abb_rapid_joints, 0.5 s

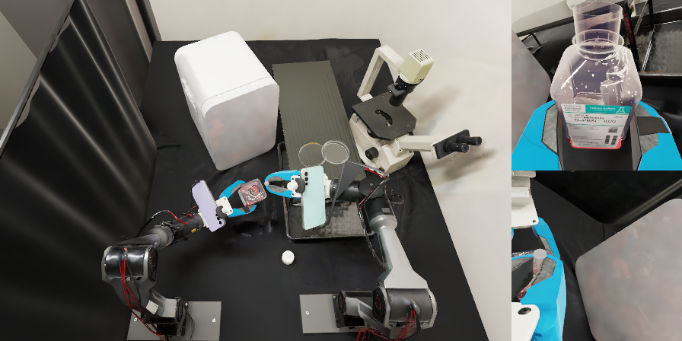R joints -2 75 -57 67 65 1, 325 -41 261, 39 81 -43, 79 -6 61, 10. L joints 2 96 -27 66 -58 133, 365 25 105, 52 -78 -34, -84 -42 -35, 79. Camera -93 9 1052, 51 -1 -86, -4 -100 -1
T_ROB_R: MoveAbsJ [-2.1,75.3,-57.4,67.4,65.5,0.5], vmax, fine, tool0;
T_ROB_R: g_MoveTo 10.1;
T_ROB_L: MoveAbsJ [2.0,96.5,-26.6,66.2,-57.9,133.5], vmax, fine, tool0;
T_ROB_L: g_MoveTo 79.4;

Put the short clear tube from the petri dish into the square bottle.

T_ROB_R: MoveAbsJ [-0.8,75.8,-48.1,79.8,63.7,3.5], vmax, fine, tool0;
T_ROB_R: g_MoveTo 5.1;
T_ROB_L: g_MoveTo 38.9;
